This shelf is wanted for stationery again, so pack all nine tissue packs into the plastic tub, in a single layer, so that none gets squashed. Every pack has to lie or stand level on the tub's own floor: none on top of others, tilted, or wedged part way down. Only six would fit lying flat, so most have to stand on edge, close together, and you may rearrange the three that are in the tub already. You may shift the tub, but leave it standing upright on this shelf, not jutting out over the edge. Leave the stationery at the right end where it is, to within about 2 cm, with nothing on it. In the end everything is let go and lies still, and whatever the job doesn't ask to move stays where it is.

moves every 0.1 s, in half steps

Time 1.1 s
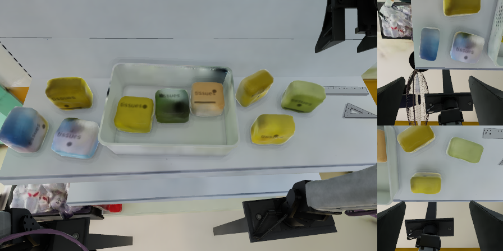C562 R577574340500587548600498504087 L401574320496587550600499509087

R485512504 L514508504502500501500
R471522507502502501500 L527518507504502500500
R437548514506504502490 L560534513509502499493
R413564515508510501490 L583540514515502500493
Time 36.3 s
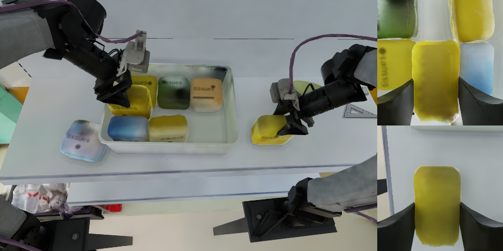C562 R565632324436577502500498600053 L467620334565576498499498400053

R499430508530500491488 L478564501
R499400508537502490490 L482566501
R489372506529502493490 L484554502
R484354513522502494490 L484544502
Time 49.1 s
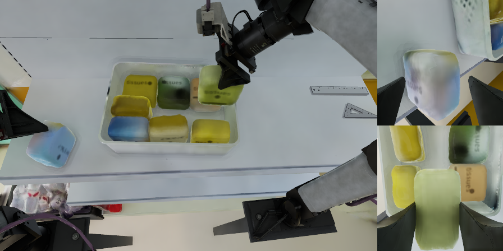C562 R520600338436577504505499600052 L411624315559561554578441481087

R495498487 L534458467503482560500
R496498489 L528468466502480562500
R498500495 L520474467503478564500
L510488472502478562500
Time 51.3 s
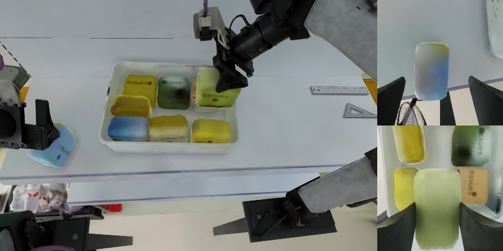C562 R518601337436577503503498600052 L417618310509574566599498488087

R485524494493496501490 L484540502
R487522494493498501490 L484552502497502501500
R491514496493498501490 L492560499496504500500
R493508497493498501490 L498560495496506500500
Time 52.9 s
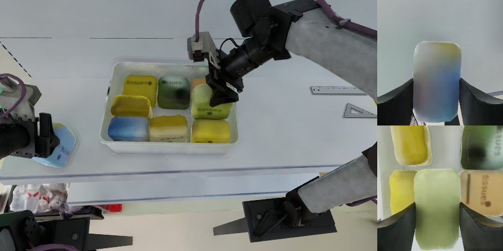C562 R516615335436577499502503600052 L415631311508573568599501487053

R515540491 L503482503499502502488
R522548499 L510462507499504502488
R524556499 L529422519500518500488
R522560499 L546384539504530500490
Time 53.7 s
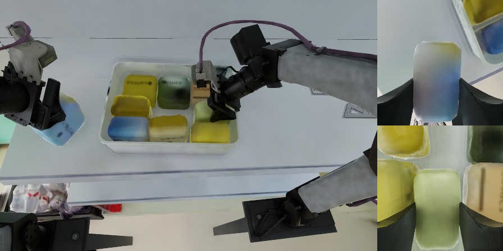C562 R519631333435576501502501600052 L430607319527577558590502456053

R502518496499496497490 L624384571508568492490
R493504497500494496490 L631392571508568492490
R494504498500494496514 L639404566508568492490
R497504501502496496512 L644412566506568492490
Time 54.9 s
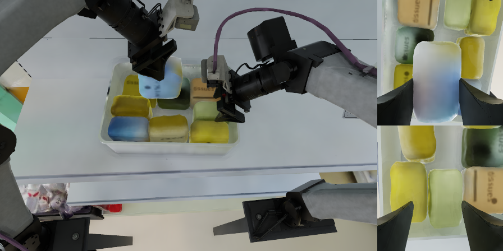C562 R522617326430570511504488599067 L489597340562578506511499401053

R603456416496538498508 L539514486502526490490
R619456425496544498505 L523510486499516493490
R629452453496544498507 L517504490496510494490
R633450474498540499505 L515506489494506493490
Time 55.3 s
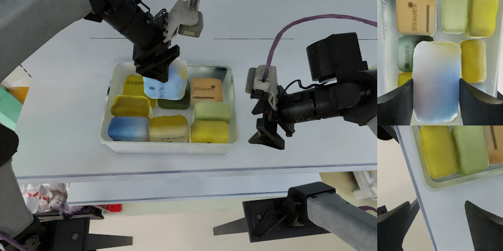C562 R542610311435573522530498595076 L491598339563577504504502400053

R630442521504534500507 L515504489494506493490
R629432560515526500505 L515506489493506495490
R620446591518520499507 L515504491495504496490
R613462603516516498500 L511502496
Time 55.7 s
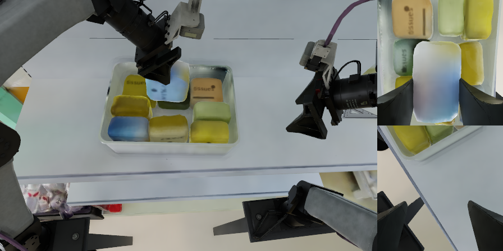C562 R564602319440572533551503586084 L493599338565576501502500400053

R583472586515510496500 L505500498
R559480565511508496500
R533480536511504496500
R520484519509502495500
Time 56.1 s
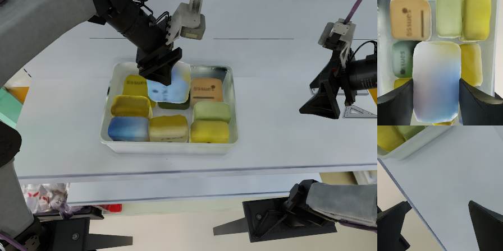C562 R571600328441572537555503583085 L493599338565576500502499400053

R514488513509502495500
R513488510509502495500
R513488510509500495500
R511488509509500495500
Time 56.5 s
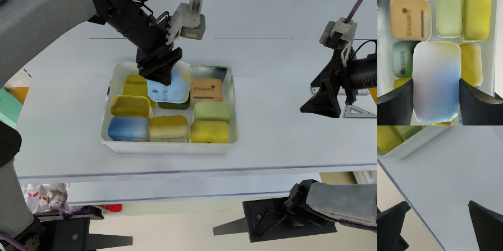C562 R572600329441572538556502583085 L493599338565576500502499400053

R510490507506500496500
R507494503
R504496502
hold
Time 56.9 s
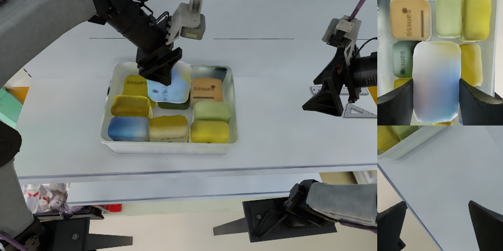C562 R573599329442572539556499583085 L493599338565576500502499400053

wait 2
L502500501
L502502501503498499490
L504506500
L503512493503498499490
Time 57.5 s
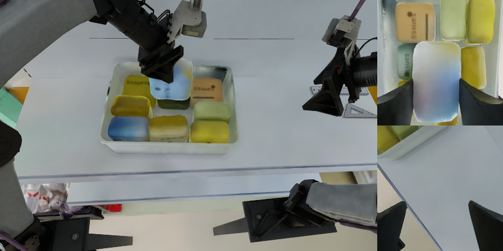C562 R573599330442571539556499583085 L495599340567574503502502400053

L500518485
L497512481501498503490
L494506484
L490504487
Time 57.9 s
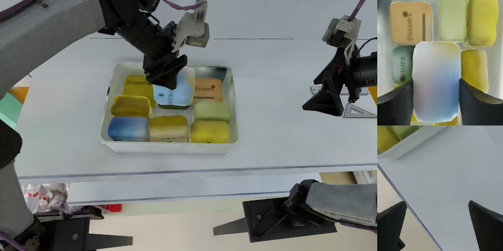C562 R573599330442571539556499583085 L496605339566575501502500400053

L488496488
L488486488504498500490
L489480489507498499490
L489480489507498499490
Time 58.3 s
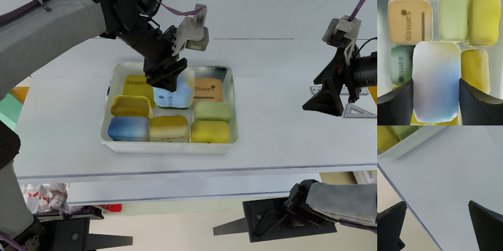C562 R573599330442571539556499583085 L496606339566575502502500400053

L488480488
L488480488
L491490492
L496506494
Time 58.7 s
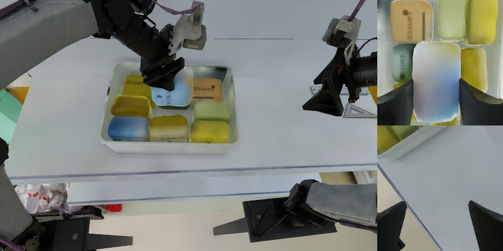C562 R573599330442571539556499583085 L495604338567574504503503400053

L498534490
L497552486
L497556477
L498554475
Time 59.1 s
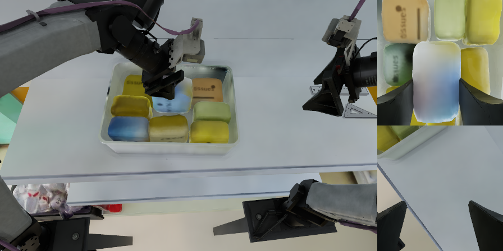C562 R573599329442572539556499583085 L495612336567574504503503400053

L498552480
L496556485
L493566491
L493574491
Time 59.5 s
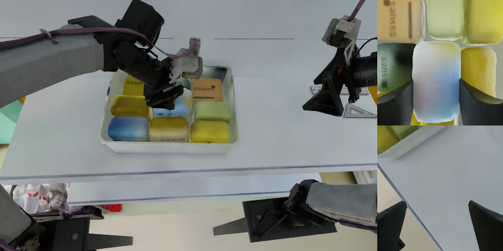C562 R573599329442572539556499583085 L495621334567574505503504400052

L493580491
L493586491496500505490
L492576488494500504490
L492570488493500506490
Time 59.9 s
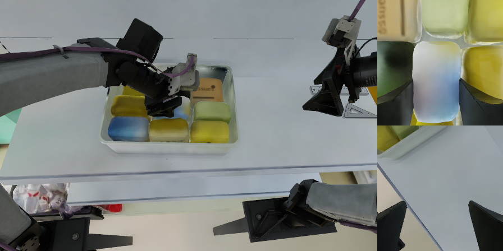C562 R573599329442572539556499583085 L495629334568573507503507400052

L495540491497500503490
L496512494497500501490
L496510494497500501514
L496510494497500501513
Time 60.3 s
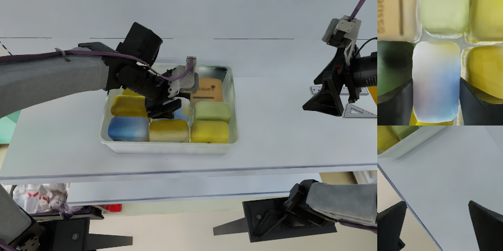C562 R573599329442572539556499583085 L495630334569572508503507400060

L496502494500500500509
L496494494
L498472495506500496500
L499452497509500493500
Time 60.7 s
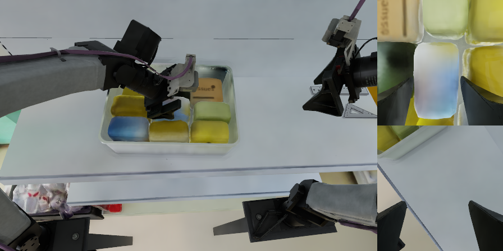C562 R573599329442572539556499583085 L495627334570571510504510401064

L495426502510500491500
L492412508508500492500
L479398524501500494509
L470378544497500492509
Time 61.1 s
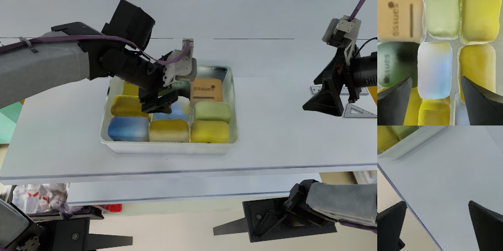C562 R573599329442572539556499583085 L492614333570571509504509400070

L452388536491500490516
L446414518487504490511
L459462489483506493510
L476482479489508491500
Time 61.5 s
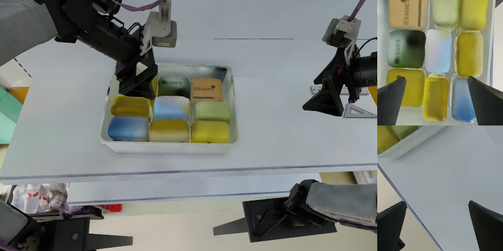C562 R573599329442572539556499583085 L484600333571570505506501400086

L491494485494506493500
L493494491498504495500
L493500497
L492506499
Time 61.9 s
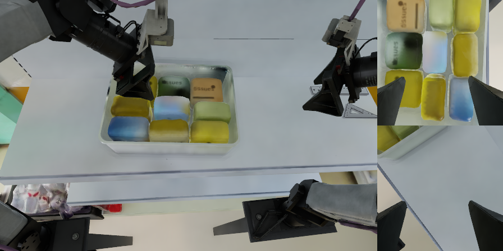C562 R573599329442572539556499583085 L484598332573568504505501400087

L492508499
L492510499
L494510499
L496508500
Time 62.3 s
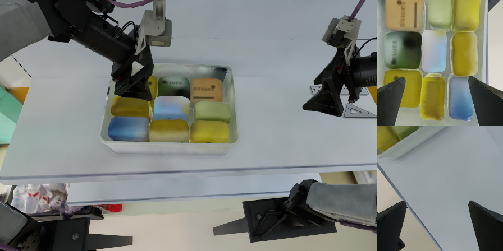C562 R573599329442572539556499583085 L483599332573568503504500400087

L498504499
L500504500
L500504500
L499504502
L499504502
L499504502
L501504503
L502504501
L502504501
L502504501
L501504503
L502504501
L502504501
L501504503
L502504501
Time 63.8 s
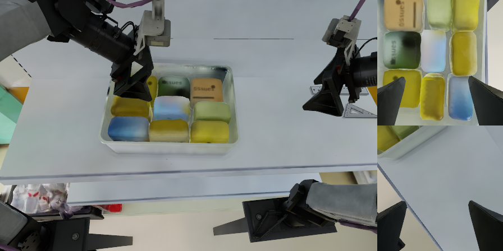C562 R573599329442572539556499583085 L483599332573568502504499400087

hold
hold
hold
hold
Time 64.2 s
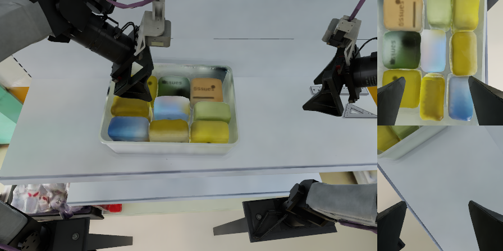C562 R573599329442572539556499583085 L483600332573568502504499400087

hold
hold
hold
hold
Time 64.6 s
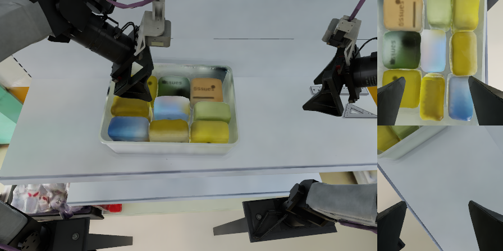C562 R573599329442572539556499583085 L483600332573568502504499400087

done
